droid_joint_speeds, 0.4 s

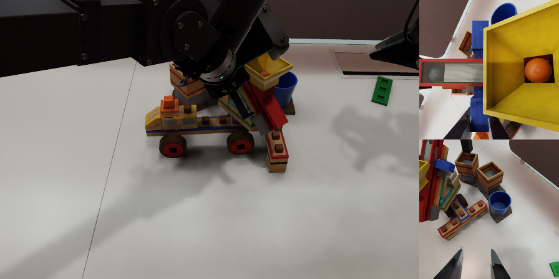R joints -7 89 84 -51 -43 -47, 391 -230 231, 45 64 -62, 81 -58 -2, 26. L joints -45 100 86 -31 -24 29, 383 13 194, 71 -17 -69, -67 -49 -56, 16. Camera -74 40 533, 68 -2 -74, 0 -100 2

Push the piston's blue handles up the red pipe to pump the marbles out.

[0.00, 0.00, 0.00, 0.00, 0.00, 0.00, 0.69, 0.06, 0.01, 0.07, -0.05, 0.03, 0.04, 1.00]
